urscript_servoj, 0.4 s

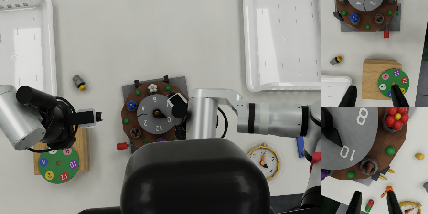R joints -63 -43 74 -105 -52 78 -42, 256 -95 116, -2 -1 -100, 54 -84 0, 37. L joints -46 83 -47 -125 77 65 121, 275 236 235, 1 -21 -98, -100 -9 1, 49. Camera 134 10 1181, 18 -1 -98, -7 -100 0
servoj([-1.1068, -0.7458, 1.2859, -1.8303, -0.9129, 1.3617, -0.7345]) # right
rq_move(149) # right
servoj([-0.8111, 1.4405, -0.8127, -2.1740, 1.3440, 1.1261, 2.1150]) # left
rq_move(113) # left

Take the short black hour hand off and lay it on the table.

servoj([-1.3311, -0.5194, 1.2602, -1.5784, -1.0528, 1.4245, -1.2054]) # right
rq_move(145) # right
